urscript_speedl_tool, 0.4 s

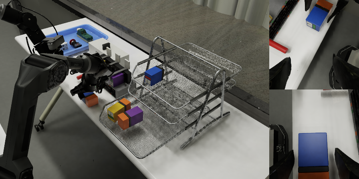R -188 667 851, -28 86 43, 81 -3 59, 63. L -310 596 921, 49 85 -20, -38 0 -93, 69. Camera 704, 0 61 79, 100 -1 0

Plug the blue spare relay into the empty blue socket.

speedl(in_tool([0.004, -0.037, -0.130, -0.21, 0.20, 0.18]), a=5) # right
rq_move(92) # right
speedl(in_tool([0.000, 0.000, 0.000, 0.00, 0.00, 0.00]), a=5) # left
rq_move(76) # left
